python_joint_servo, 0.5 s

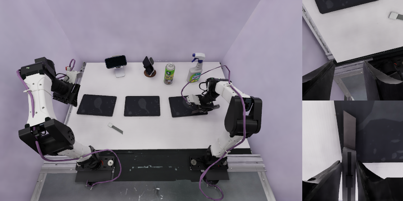R joints -4 103 70 -59 -11 -97, 308 -328 53, -3 19 -98, 100 4 -2, 23. L joints 22 90 96 -85 9 39, 257 406 231, 24 -8 -97, -29 -96 1, 45. Camera -112 9 857, 52 -1 -86, -1 -100 0
right.servo_j([-0.067, 1.800, 1.216, -1.037, -0.187, -1.687])
right.gripper.move(0.023)
left.servo_j([0.392, 1.577, 1.681, -1.488, 0.164, 0.675])
left.gripper.move(0.045)

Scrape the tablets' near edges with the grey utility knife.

right.servo_j([0.058, 1.742, 1.181, -0.989, -0.213, -1.528])
right.gripper.move(0.000)
left.gripper.move(0.046)
